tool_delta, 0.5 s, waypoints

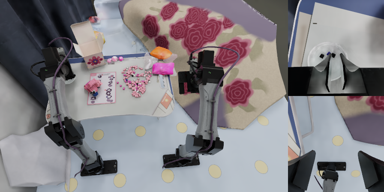R 215 675 410, -5 89 45, 100 2 6, 87. L -413 697 530, -22 72 66, 94 -1 33, 16. Camera 702, -1 87 50, 100 2 0

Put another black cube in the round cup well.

R500500500500500500500 L541558417479524518524
